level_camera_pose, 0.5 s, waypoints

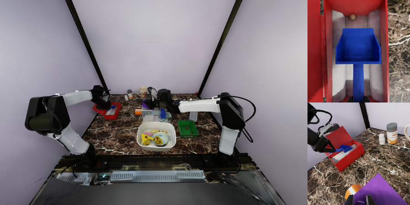R -64 418 499, -80 28 52, 59 29 75, 16. L -399 534 541, 1 92 39, 100 -1 0, 12. Camera 643, 0 65 76, 100 0 0
R484604375420528552559529575016 L400633385501592539600499500012

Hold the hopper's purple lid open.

R482608375430545555566512574010 L400638388500591542600499501000
